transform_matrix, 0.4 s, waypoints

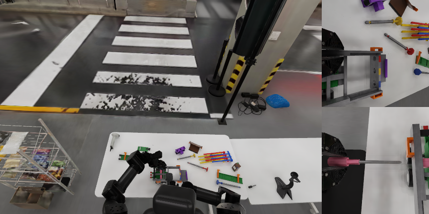R 233 21 68, 0 25 -97, -2 -97 -25, 17. L 479 -8 85, -1 -71 -70, -100 2 0, 12. Camera -95 78 1398, 69 -4 -72, -2 -100 3
right matrix: 1.000 -0.021 -0.004 0.233 -0.019 -0.968 0.249 0.021 -0.009 -0.249 -0.968 0.068; gripper: 0.017
left matrix: -0.011 -1.000 -0.013 0.479 -0.702 0.017 -0.712 -0.008 0.712 0.002 -0.703 0.085; gripper: 0.012

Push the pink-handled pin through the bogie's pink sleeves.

right matrix: 1.000 -0.019 0.003 0.241 -0.019 -0.969 0.248 0.020 -0.002 -0.248 -0.969 0.058; gripper: 0.000
left gripper: 0.000
